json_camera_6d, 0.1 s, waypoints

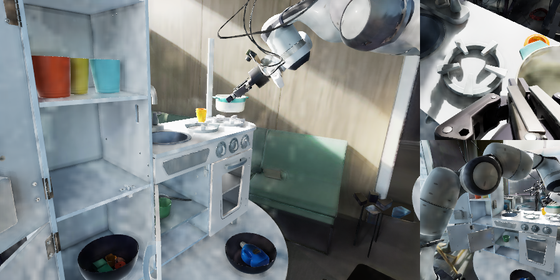R 76 -161 995, -78 56 27, 13 -28 95, 7. Camera 672, 4 -96 -27
{"arm": {"position": [0.076, -0.161, 0.995], "rotation": [-0.609, -0.780, -0.140, 0.135, -0.276, 0.952], "gripper": 0.007}}

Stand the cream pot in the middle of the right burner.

{"arm": {"position": [0.070, -0.139, 1.021], "rotation": [-0.577, -0.813, -0.080, 0.238, -0.260, 0.936], "gripper": 0.000}}
